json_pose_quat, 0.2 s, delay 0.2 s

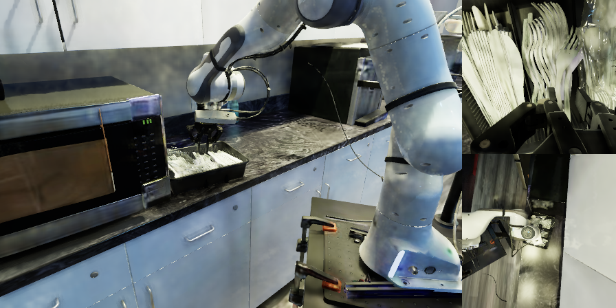R 604 -277 101, 19 -2 -98, 83 54 15, 30. Camera 231 620 502, 26 -88 -40, -96 -28 -1
{"arm": {"position": [0.604, -0.277, 0.101], "rotation": [0.089, 0.478, 0.873, 0.038], "gripper": 0.030}}

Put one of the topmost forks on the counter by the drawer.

{"arm": {"position": [0.605, -0.277, 0.088], "rotation": [0.088, 0.478, 0.873, 0.039], "gripper": 0.029}}
